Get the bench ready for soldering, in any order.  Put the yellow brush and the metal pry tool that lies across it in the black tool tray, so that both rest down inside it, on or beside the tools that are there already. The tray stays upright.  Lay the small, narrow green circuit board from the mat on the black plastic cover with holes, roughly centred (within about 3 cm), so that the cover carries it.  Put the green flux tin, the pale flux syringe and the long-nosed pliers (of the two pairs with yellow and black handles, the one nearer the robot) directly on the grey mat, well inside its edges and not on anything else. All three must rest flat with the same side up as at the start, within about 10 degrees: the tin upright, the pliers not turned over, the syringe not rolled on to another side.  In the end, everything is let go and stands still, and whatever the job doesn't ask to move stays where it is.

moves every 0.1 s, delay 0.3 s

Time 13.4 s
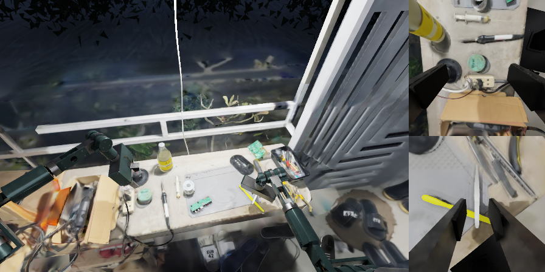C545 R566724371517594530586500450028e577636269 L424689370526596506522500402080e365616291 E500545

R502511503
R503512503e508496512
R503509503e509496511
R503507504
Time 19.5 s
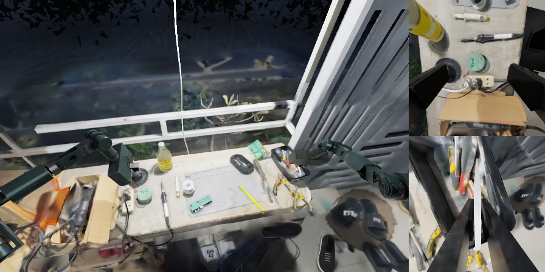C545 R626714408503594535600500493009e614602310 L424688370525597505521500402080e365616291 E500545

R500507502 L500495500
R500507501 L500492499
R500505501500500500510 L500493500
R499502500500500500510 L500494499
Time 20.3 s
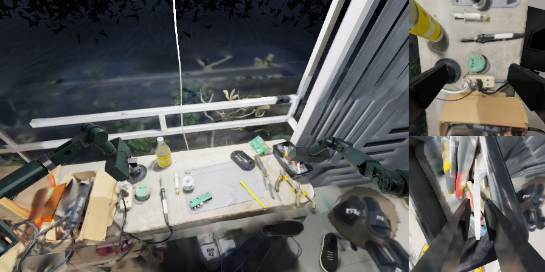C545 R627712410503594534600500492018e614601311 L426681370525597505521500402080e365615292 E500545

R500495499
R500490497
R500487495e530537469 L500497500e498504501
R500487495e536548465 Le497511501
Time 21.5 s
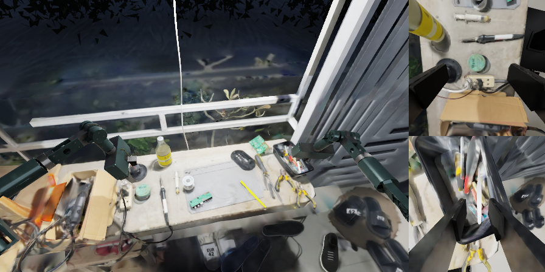C545 R626701407502594535600501493029e627612299 L426679371526596506522500402080e364614292 E500545

hold
R494502498500498499500e500503498
R479504495501492498500e500508493
R457507488502484497500e501514486
R437511477501478497500e502519481
R421515463501474498500e501521477
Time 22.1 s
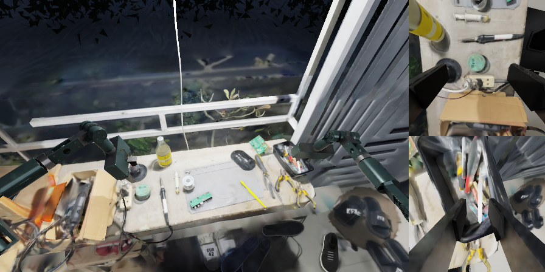C545 R623702406502593536600499498029e628615296 L426679370526597506522500402080e364614292 E500545

R411516450501472500500e502521474
R409514440500472501500e502519475
R418512436499475502500e501516477
R434506444499481503500e501512482
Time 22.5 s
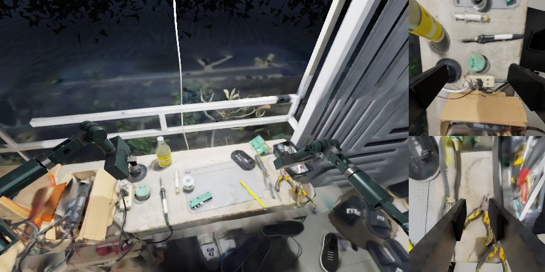C545 R590706392490593537594496535030e629622288 L426679370526597506522500402080e364614292 E500545

R461503463499488502500e501507489
R487503485499495501500e501503496
R498501498
hold
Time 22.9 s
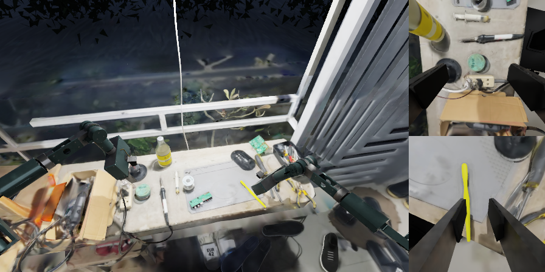C545 R563709370478592531581499559030e629627281 L426679370526597506522500402080e364614292 E500545

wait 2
R500505504
R499509508
R498510508500501500500
R496510508
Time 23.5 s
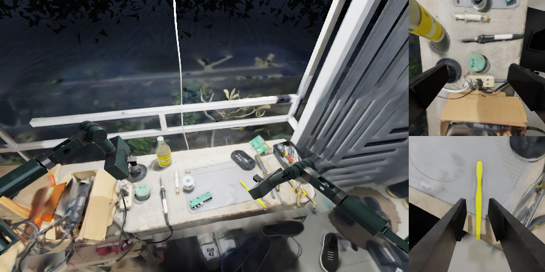C545 R561710368477593530579500562030e629628280 L426679370526597506522500402080e364614292 E500545

R497512506
R497512504
R496513503
R496513504
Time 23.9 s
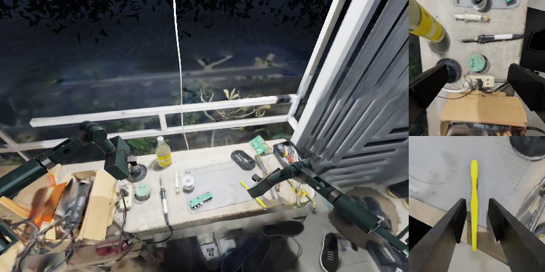C545 R560715372477593530579500561030e625628281 L426679370526597506522500402080e364614292 E500545

R497511503
R498508503
R499504502500501500478
R499501500500501500478
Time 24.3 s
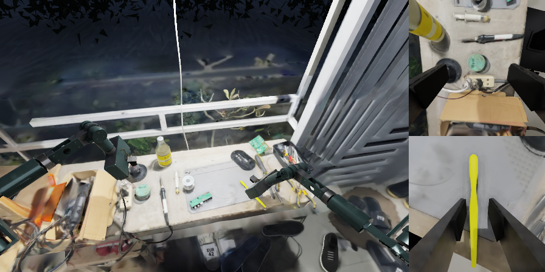C545 R559720373477593530579500561030e621629283 L426679370526597506522500402080e364614292 E500545

R499501500500500500494
hold
hold
hold
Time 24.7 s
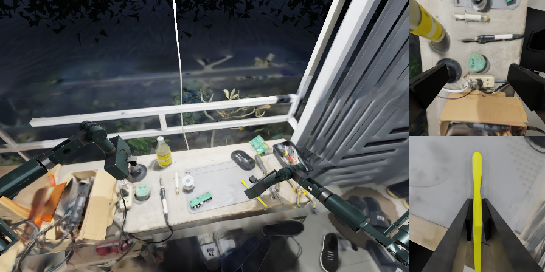C545 R559721374477593530580500561012e620629283 L426679370526597506522500402080e364614292 E500545

R500495500500500500504
R501491499
R502490498
R503490497
R504490497
R504491496
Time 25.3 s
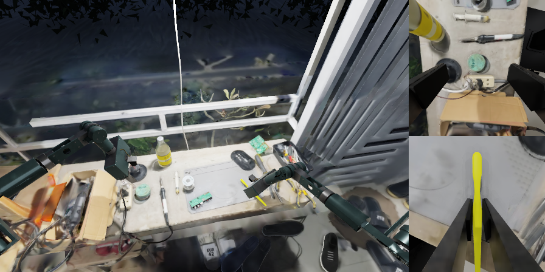C545 R558718374477592530580500560012e621628283 L426679370526597506522500402080e364614292 E500545

R504491495
R504491496
R504492496
R504492496
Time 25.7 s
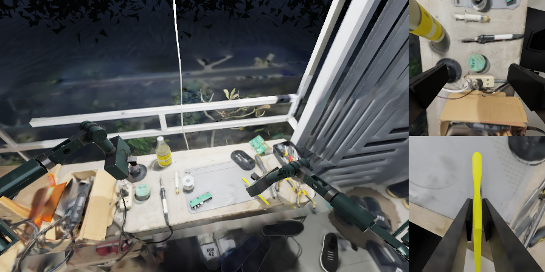C545 R560713373477592531580500560012e625628282 L426679370526597506522500402080e364614292 E500545

R503496498
hold
hold
hold
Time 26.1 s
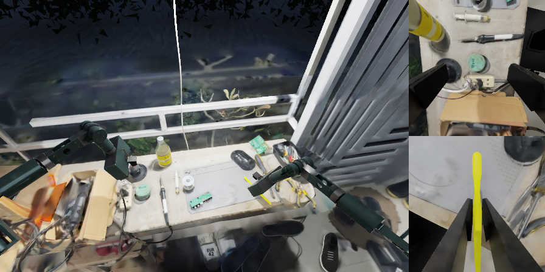C545 R561710371477592531580500560012e627627281 L426679370526597506522500402080e364614292 E500545

R505499506501501499500e500500501
R518495524503503498500e497499505
R534489545505506497500e493496511
R550483560506509497500e490493517
R563480566505511496500e487491521
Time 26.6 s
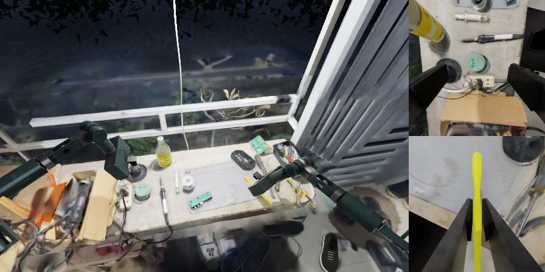C545 R563710373478592532580498560012e627627282 L426679370526597506522500402080e364614292 E500545

R568480563504512496500e485488524
R571482554503513498500e485486525
R565486542501512500500e485484525
R555494528498510502500e485482525
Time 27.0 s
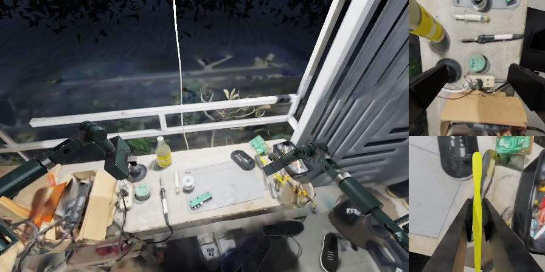C545 R587703398489591541587489548012e623623289 L426679370526597506522500402080e364614292 E500545

R540498517497508504500e486481524
R524503508496506505500e488482521
R509505503496504506500e490483518
R499507498496502506500e492486514
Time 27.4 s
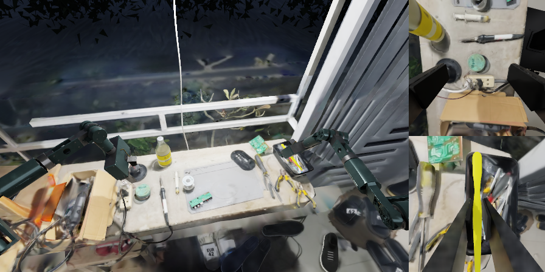C545 R614698414496591542594488533012e617616299 L426679370526597506522500402080e364614292 E500545

R494505499498500505500e494490509
R494503499499500503500e497494505
R497501499e499498502
hold
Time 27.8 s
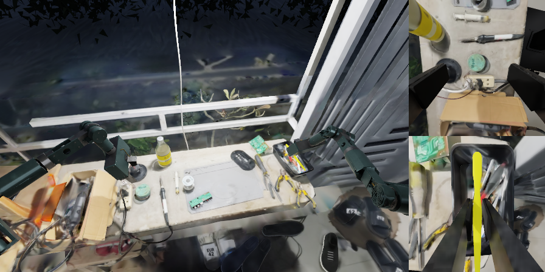C545 R618701415491593537596497530012e613609307 L426679370526597506522500402080e364614292 E500545

hold
hold
hold
R498504503
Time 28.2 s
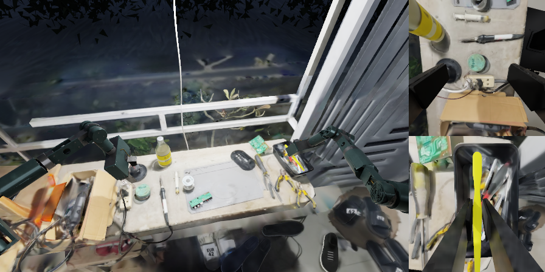C545 R617701415490593536596499529012e612606309 L426679370526597506522500402080e364614292 E500545

R497509505500499501500
R495510504
R493507505e499509505
R496512505e498521501
R498513505
R498512506 L500498500
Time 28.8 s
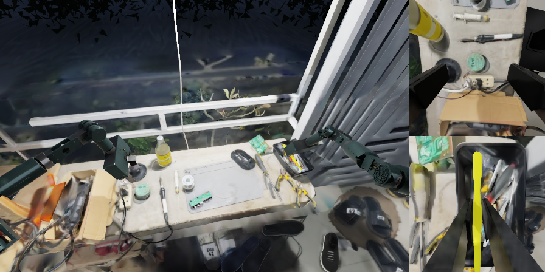C545 R615703417489592536595500530012e612600313 L426679370525597505521500402080e364615293 E500545

R498512506 L500495500
R499511504 L500494500
R499509502 L500493500
R498504500500499500514 L499491499
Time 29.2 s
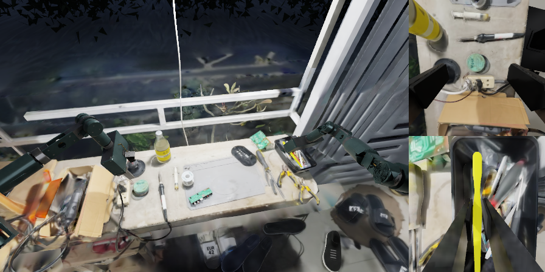C545 R609699423488593536595500531012e607597318 L421671372525597505522500402080e359612296 E500545

R500502500500499500510 L500493499
L500493499
L500494500
L500497500
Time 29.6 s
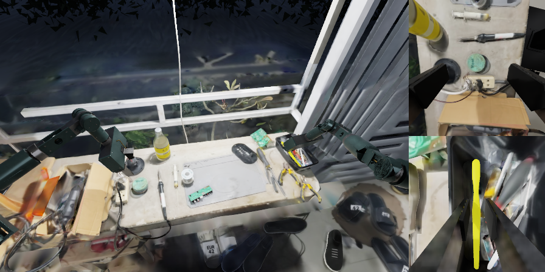C545 R612696419488593536595500530021e610594315 L424666370525597505521500402080e361609295 E500545

hold
hold
R501496498
R501491496
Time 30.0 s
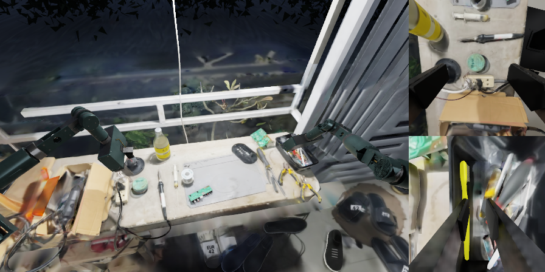C545 R612696419488593536595500531022e610596313 L424664370525597505521500402080e361608295 E500545

R503489497e501494493 Le501488496
R503489496e501491494 Le501488496
R504487494500500500518e497502491 L500498499
R502485497501501501518
R502489496 L500503500
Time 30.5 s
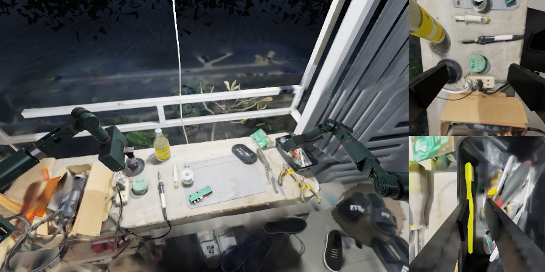C545 R614692417489593536595499531022e611603309 L424664370525597506521500402080e361608295 E500545

R502490495 L499504500
R501494497 L500504500
R501498500
hold
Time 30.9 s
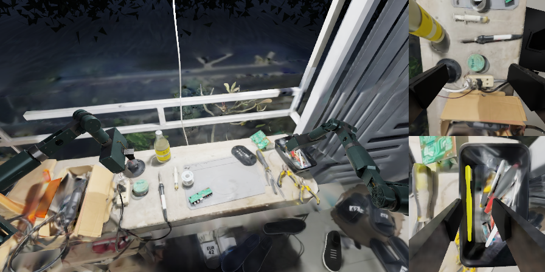C545 R609691419487592536595500532039e608609309 L421667372525597506522500402080e358610296 E500545

hold
hold
hold
R499499499e499500500
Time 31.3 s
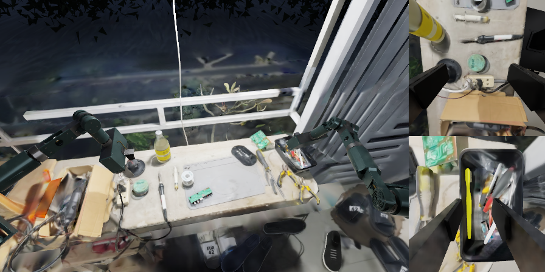C545 R609690420488592537595500532039e609611308 L421668373525597506522500402080e358610296 E500545

R496501495500499501500e498506496
R494503490500498502500e496513490
R494503484500498503500e494520484
R495504478500498503500e493526478
R500504472501498502500e492529473
R506503465501498502500e491531468
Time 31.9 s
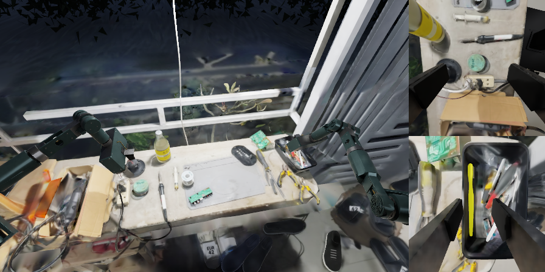C545 R609691416485592536594502533039e608615305 L421668373525597506522500402080e358610296 E500545

R512505457e491531464
R518503453e491528462
R522504448499500499500e491526461
R526502446498501498500e492522461
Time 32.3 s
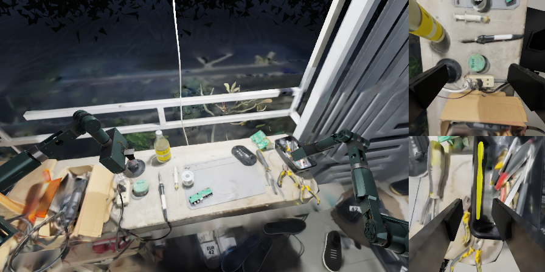C545 R610692403481591536593505536039e605627293 L421668373525597506522500402080e358610296 E500545

R526501446498502497500e493519462
R524500449498501496500e493516464
R520499455498501496500e494512469
R516498466499501497500e496508476
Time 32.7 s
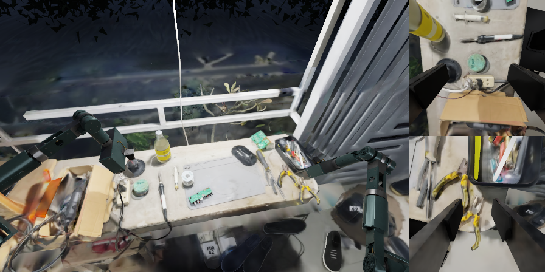C545 R620692381483592535593504536039e601638277 L421668373525597506522500402080e358610296 E500545

R509499480e498504487
R503501492e499501495
hold
hold
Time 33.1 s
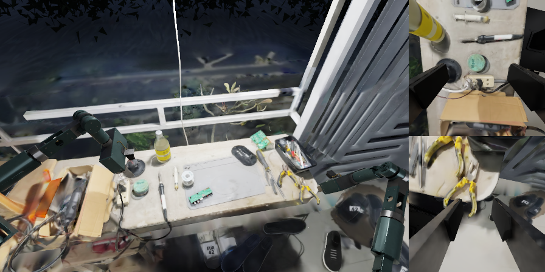C545 R628692363488594533594500535039e600643265 L421668373525597506522500402080e358610296 E500545

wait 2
R498505501499501499500
R496510502
R495511502
R495512501
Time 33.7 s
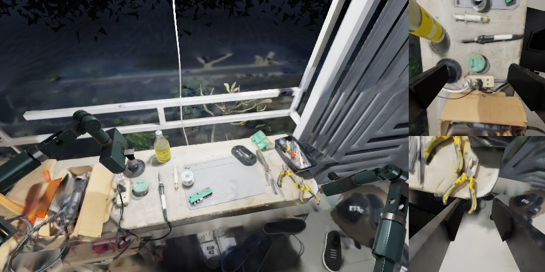C545 R628693363489594533594499534039e599643264 L421668373525597506522500402080e358610296 E500545

R495512502
R495512502
R495512502500501500500
R496512502
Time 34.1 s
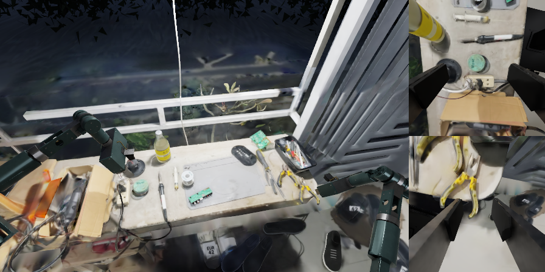C545 R626698364489594533594499534039e597643264 L421668373525597506522500402080e358610296 E500545

R497512503
R498512504
R498512504
R498512504
